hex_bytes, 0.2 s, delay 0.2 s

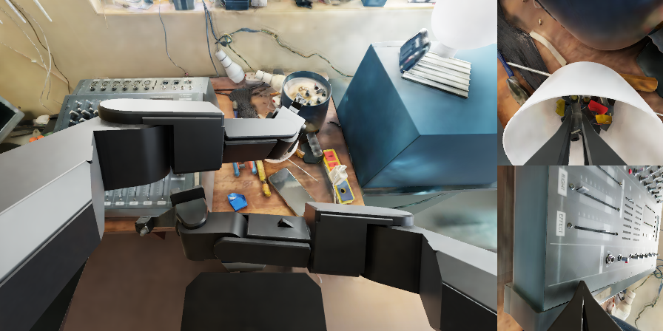R -148 497 209, -36 59 72, -9 -79 61, 0. L 78 526 397, -4 89 45, 85 26 -46, 11. Base. Camera 611, 0 87 50, 100 0 0

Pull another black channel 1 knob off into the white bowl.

800800800800800800FFF7F38028438047F37FBFFF800800800
